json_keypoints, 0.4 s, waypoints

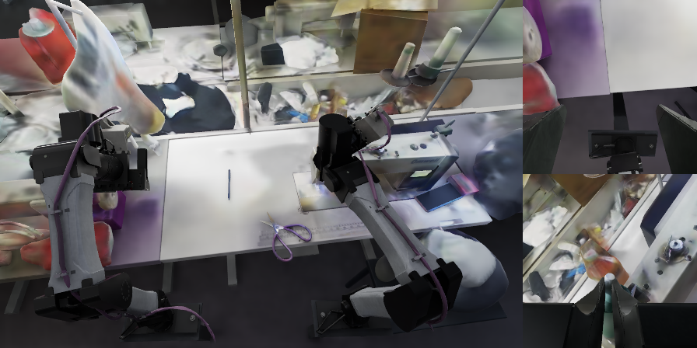R 410 -271 364, 74 -66 -12, -64 -64 -43, 6. L 280 326 306, 48 0 -88, 2 -100 1, 87. Camera -89 -13 901, 56 -1 -83, -2 -100 -1
{"right": {"points": [320.4, -191.9, 378.6, 417.9, -262.4, 369.5, 401.4, -279.0, 358.4]}, "left": {"points": [222.3, 326.5, 411.3, 281.1, 272.7, 306.8, 279.2, 379.6, 305.4]}}

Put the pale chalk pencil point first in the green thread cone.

{"right": {"points": [320.4, -192.0, 378.6, 421.4, -259.1, 371.9, 397.5, -283.0, 355.9]}, "left": {"points": [222.3, 326.5, 411.3, 281.1, 272.7, 306.9, 279.3, 379.6, 305.5]}}
